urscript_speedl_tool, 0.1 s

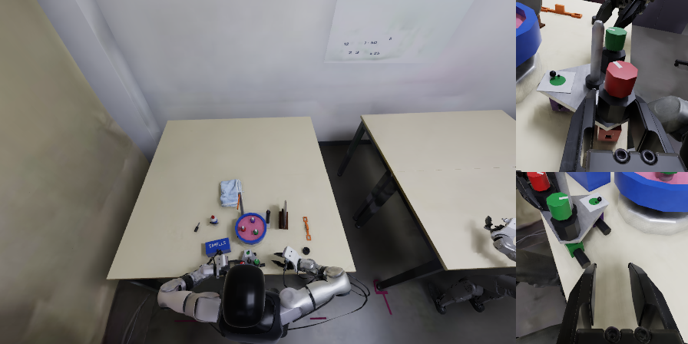R 65 1013 277, -84 41 34, 39 4 92, 29. L -85 1019 245, 97 20 17, 18 -3 -98, 29. Camera 1072, -1 79 62, 100 2 0

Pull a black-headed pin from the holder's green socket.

speedl(in_tool([-0.011, -0.062, 0.088, 1.03, -0.26, -0.52]), a=5) # right
rq_move(165) # right
speedl(in_tool([0.000, 0.000, 0.000, 0.00, 0.00, 0.00]), a=5) # left
rq_move(255) # left
